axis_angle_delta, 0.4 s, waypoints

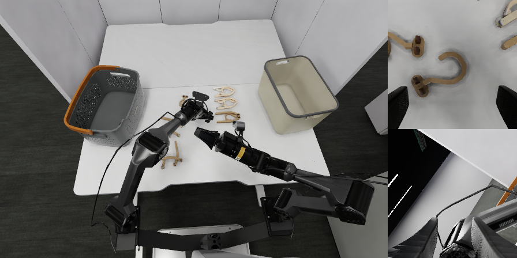R 201 8 387, 43 87 22, 54 -5 -84, 34. L 475 -20 66, 45 -17 -87, -42 -91 -4, 89. Camera -117 46 993, 48 -3 -88, -6 -100 0

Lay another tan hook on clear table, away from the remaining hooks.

right position: -1.1 0.0 1.0; rotation: 0.78 -0.30 0.54 3.1; gripper: 3.3
left position: 0.0 0.0 0.0; gripper: 9.0
